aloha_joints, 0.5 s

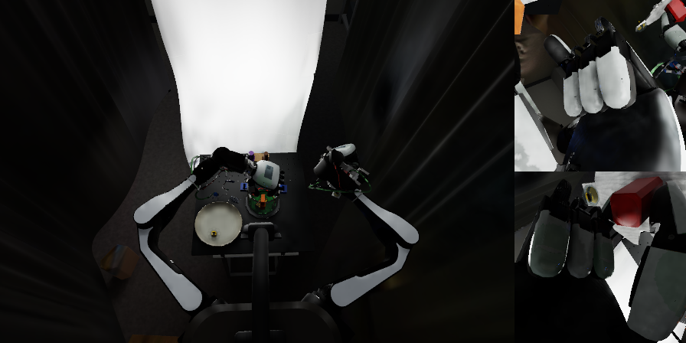R joints 9 -59 61 122 82 151, 451 -337 214, -4 -4 -100, -88 47 2, 26, tips 39 97 69, 43 48 76, 23 76 1, 39 72 -12, 53 71 -25. L joints -4 -78 80 -60 61 138, 388 -21 202, -50 3 -86, -10 -99 3, 27, tips 33 -100 76, 36 -51 82, 15 -76 10, 30 -76 -4, 44 -76 -15. Camera -127 35 1157, 54 -3 -84, -4 -100 1
[-0.071, -1.369, 1.396, -1.044, 1.064, 2.406, 0.28, 0.033, -0.100, 0.076, 0.036, -0.051, 0.082, 0.015, -0.076, 0.010, 0.030, -0.076, -0.004, 0.044, -0.076, -0.015, 0.163, -1.024, 1.064, 2.134, 1.430, 2.633, 0.27, 0.039, 0.097, 0.069, 0.043, 0.048, 0.076, 0.023, 0.076, 0.001, 0.039, 0.072, -0.012, 0.053, 0.071, -0.025]

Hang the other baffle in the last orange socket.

[-0.115, -1.272, 1.304, -0.938, 1.005, 2.306, 0.35, 0.033, -0.100, 0.076, 0.036, -0.051, 0.082, 0.015, -0.076, 0.010, 0.031, -0.076, -0.004, 0.044, -0.076, -0.015, 0.181, -1.075, 1.057, 2.028, 1.486, 2.550, 0.00, 0.040, 0.097, 0.068, 0.043, 0.048, 0.076, 0.023, 0.076, 0.001, 0.039, 0.072, -0.012, 0.053, 0.071, -0.025]
